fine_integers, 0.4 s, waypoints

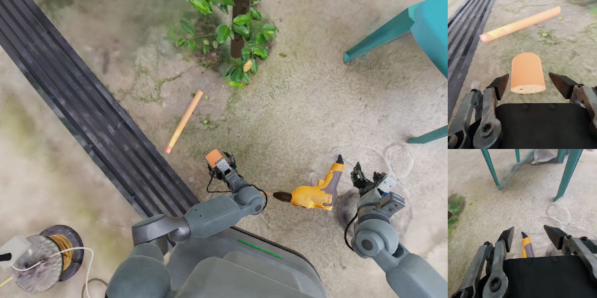R 419 -247 235, 65 -2 -76, -19 -97 -14, 66. L 281 283 34, 34 67 -66, 85 -52 -10, 82. Camera 281 95 1189, 4 14 -99, 34 -93 -12
41874,-24676,23500,-28642,3524,-10706,6558,28067,28271,3408,-22013,-11638,-9235,8209

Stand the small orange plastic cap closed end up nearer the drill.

41880,-24684,23503,-28647,3515,-10704,6582,27391,28582,2933,-21748,-11476,-9211,8186
